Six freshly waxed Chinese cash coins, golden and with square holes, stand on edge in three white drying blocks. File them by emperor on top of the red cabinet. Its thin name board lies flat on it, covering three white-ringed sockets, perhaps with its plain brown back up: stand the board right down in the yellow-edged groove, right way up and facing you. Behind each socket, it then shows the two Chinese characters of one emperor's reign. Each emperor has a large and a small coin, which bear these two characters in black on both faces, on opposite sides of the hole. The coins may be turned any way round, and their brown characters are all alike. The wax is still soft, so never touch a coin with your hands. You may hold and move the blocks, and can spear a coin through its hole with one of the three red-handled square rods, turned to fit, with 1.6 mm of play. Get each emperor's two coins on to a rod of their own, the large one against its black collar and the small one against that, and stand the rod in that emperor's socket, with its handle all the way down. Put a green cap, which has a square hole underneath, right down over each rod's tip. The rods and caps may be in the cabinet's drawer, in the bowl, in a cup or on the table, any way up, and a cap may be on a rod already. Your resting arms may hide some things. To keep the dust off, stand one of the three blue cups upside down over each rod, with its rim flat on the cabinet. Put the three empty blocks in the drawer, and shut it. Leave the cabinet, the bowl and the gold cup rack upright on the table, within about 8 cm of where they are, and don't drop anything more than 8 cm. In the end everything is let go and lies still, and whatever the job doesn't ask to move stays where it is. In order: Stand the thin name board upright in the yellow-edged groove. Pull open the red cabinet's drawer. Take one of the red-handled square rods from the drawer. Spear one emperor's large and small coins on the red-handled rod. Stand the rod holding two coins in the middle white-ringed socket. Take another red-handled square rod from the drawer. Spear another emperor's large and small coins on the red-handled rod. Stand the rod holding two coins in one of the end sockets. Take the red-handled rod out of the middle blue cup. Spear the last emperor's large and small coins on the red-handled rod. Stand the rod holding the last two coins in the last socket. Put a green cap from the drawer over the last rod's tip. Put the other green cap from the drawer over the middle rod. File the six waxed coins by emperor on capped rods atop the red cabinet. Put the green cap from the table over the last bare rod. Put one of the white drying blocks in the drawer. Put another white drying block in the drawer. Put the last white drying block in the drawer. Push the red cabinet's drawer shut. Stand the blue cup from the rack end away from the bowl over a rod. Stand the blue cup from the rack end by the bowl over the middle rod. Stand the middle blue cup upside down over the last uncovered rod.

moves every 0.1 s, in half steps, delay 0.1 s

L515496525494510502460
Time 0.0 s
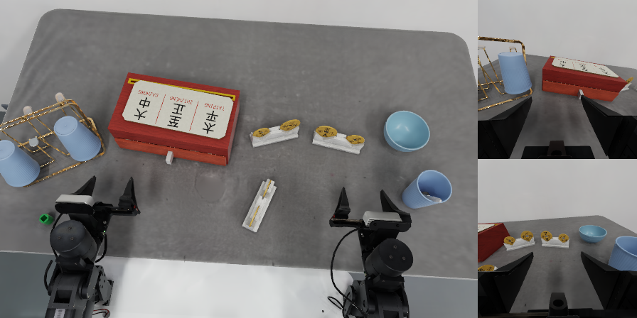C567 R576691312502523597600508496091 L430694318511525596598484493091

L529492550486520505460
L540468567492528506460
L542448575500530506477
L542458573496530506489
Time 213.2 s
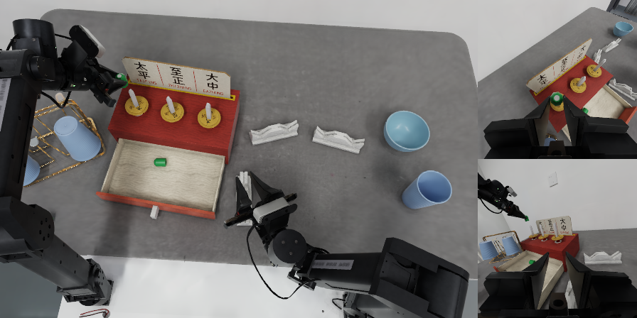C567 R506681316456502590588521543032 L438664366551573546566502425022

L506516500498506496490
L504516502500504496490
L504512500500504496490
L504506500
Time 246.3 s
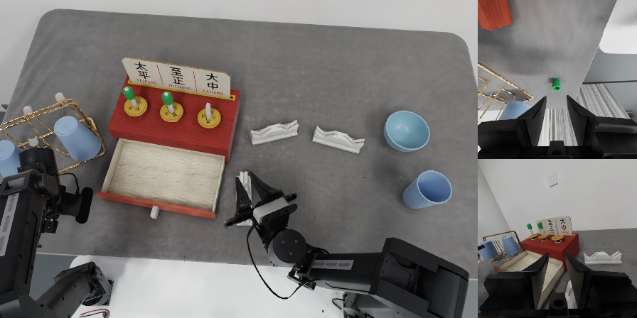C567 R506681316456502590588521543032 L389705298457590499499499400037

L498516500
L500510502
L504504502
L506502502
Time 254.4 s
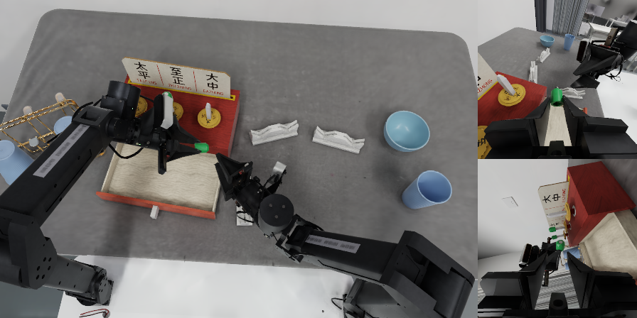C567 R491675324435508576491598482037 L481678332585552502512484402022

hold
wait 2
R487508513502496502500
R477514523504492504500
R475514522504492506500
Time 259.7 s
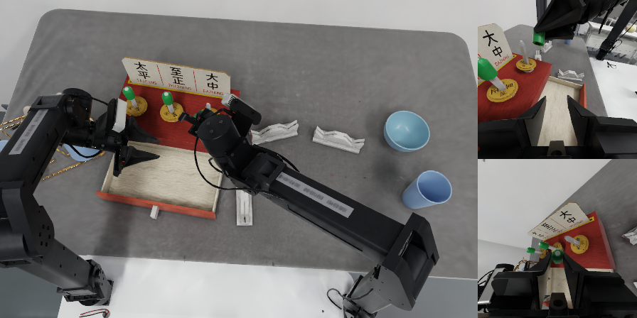C567 R483666348464551578575566492022 L457683332586552502511484402038

R511494519503504450490
R513494521503504452490
R513494519501504452490
R513492519501504450490
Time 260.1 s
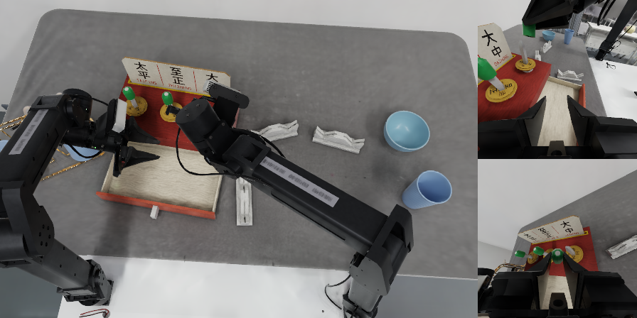C567 R483663353482557580592539492022 L457683332586551501511484402038

R513494519503504450490
R513494519503504450490
R513494517503504452490
R513496517503506454490
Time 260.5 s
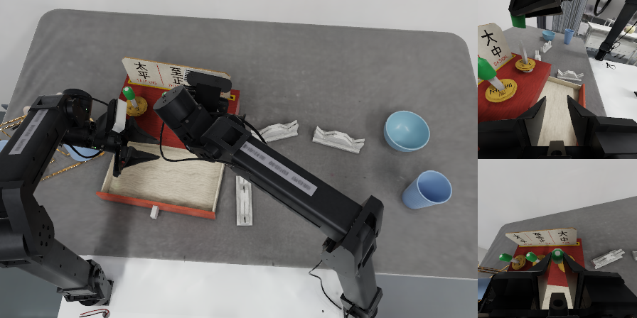C567 R483661356497558582598516492022 L457683332586551501511484402038

R511510509502504468490
R512520503499502482490
R506520500500502492490
R504516502
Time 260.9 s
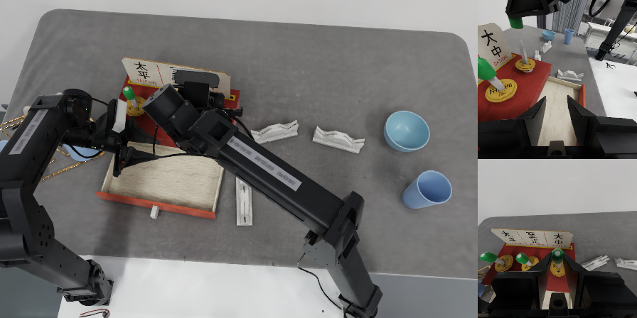C567 R484663357505557582600502492022 L457683332586551501511484402038

R504514502
R504510502502504496490
R506504502
R506502502
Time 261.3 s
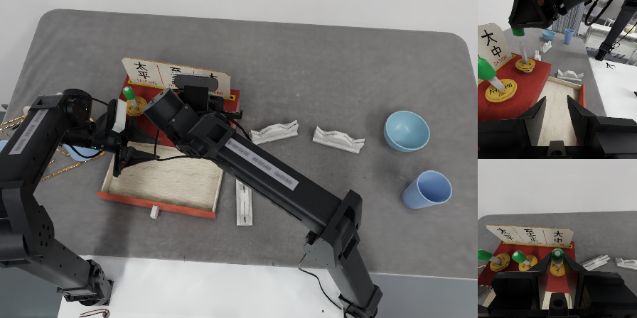C567 R484665358506557582600501492022 L457683332586551501511484402038

R504504500
R504504500
R504502502
hold
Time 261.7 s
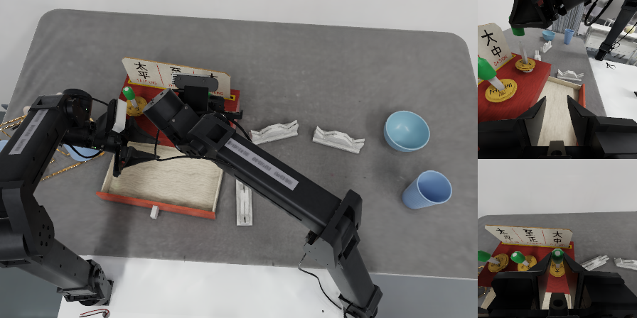C567 R485665358507557582600501491022 L457683332586551501511484402038

hold
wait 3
R500506500498498500490
R500512500
R500516502496498502490
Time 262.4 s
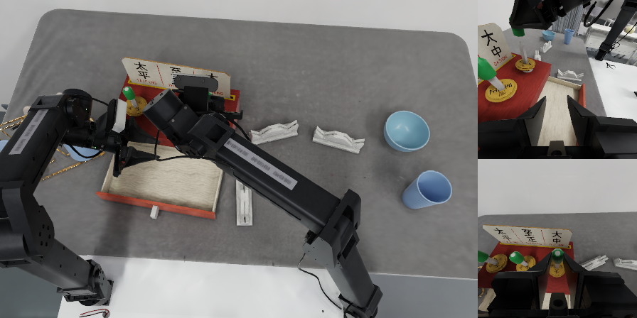C567 R485667358508557582600499491022 L457683332586551501511484402038

R498514504496498504490
R498514502
R498516500
R498512500
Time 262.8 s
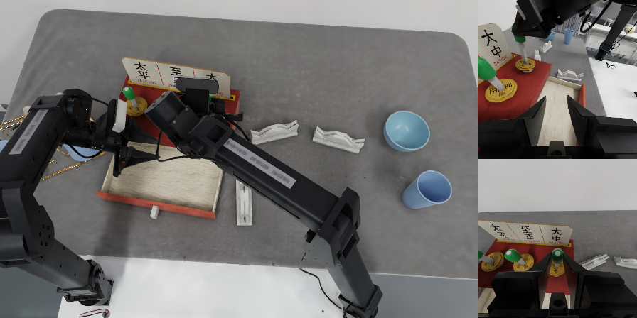C567 R485670358508559581600499491022 L457683332586551501511484402038

R496508502
R498508502
R500510500
R500516500
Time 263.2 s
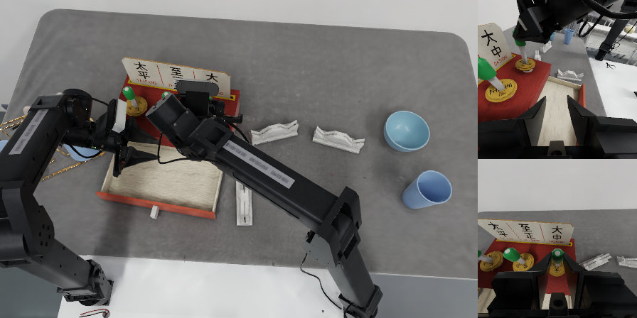C567 R485671358507557582600501491022 L457683332586551501511484402038

R500522500
R500524498
R498528498494496500490
R498534498494496498490
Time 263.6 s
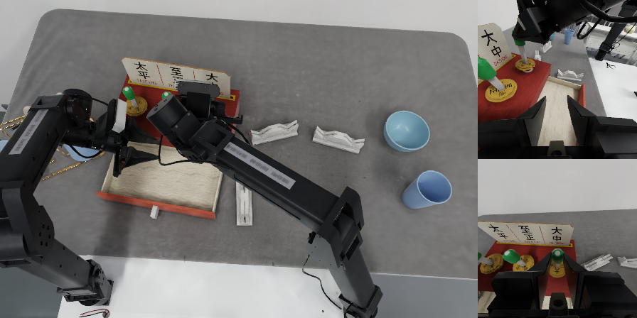C567 R485671359507555583599502490022 L457683332586551501511484402038

R500500500500500500490
R500500500500500500490
R500506500
R498506500
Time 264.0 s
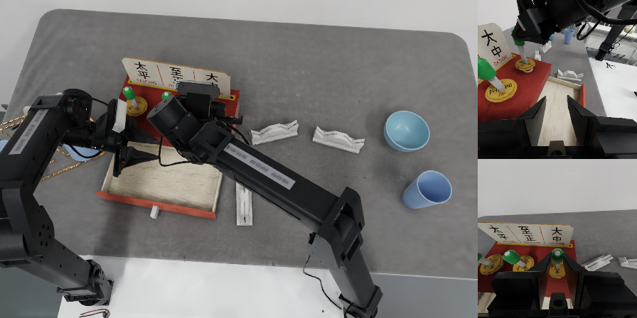C567 R485671359508554584599502490022 L457683332586551501511484402038

R498504498498482500490
R498504498498466498490
R494502500496454498490
R490502501496452498490
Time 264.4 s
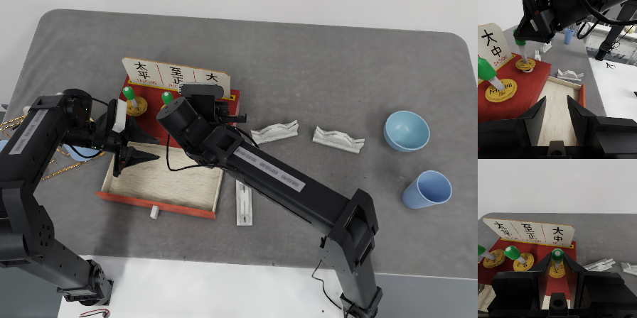C567 R485671358495555583600501505022 L457683332586551501511484402038

R490502499496452498490
R490502497496452498490
R490500495496450498490
R490500493498450498490
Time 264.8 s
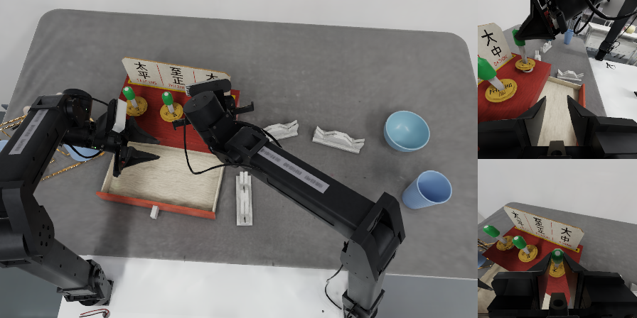C567 R485671358470558576593500536022 L457683332586551501511484402038

R490498493498450500490
R490496493498450500490
R492494494500468500490
R492492494502484502490
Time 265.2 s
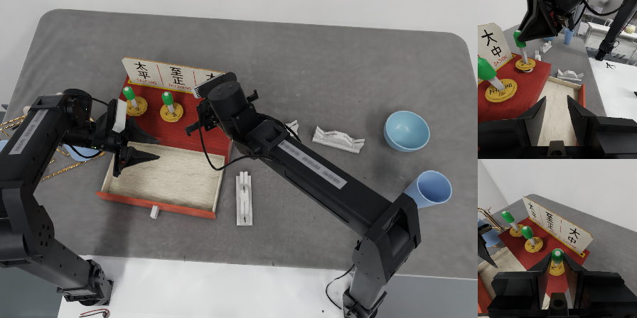C567 R485672358455560567583500556022 L457683332586551501511484402038

R492492494502492502490
R494492496
R494490498
R494490498
